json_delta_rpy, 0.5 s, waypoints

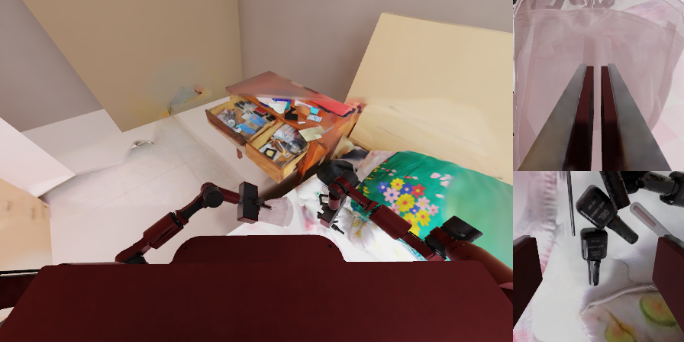R 465 -383 93, 3 -29 -96, 74 -64 21, 57. L 461 -47 220, 5 -79 -61, -100 1 -8, 3. Base. Camera 95 3 938, 63 0 -78, -1 -100 0

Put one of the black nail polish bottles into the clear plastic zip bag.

{"right": {"position": {"x": -14.8, "y": -34.4, "z": -18.4}, "rotation": {"roll": -2.9, "pitch": 3.6, "yaw": 0.6}, "grip": 0.61}, "left": {"position": {"x": 0.0, "y": 0.1, "z": -0.1}, "rotation": {"roll": 0.1, "pitch": -0.1, "yaw": -0.1}, "grip": 0.00}, "base": {"forward": -0.2, "left": 0.1, "turn_left": 0.0}}
